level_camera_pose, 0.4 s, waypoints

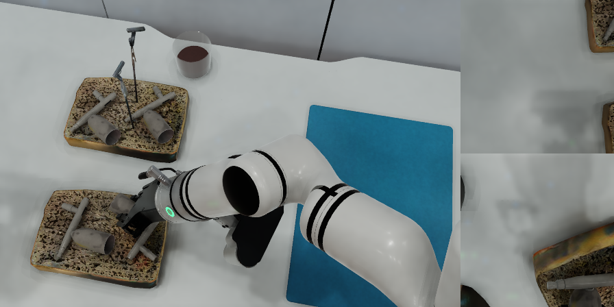R -141 722 255, -54 82 20, -48 -11 -87, 28. L -337 638 247, 3 99 13, 98 0 -18, 39. Camera 775, 0 90 43, 100 0 0
R465680314446582520452489413028 L416659312503599513598500482039

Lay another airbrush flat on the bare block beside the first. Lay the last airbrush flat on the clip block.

R464681313446582520451489413000 L416659312503599514598500482040
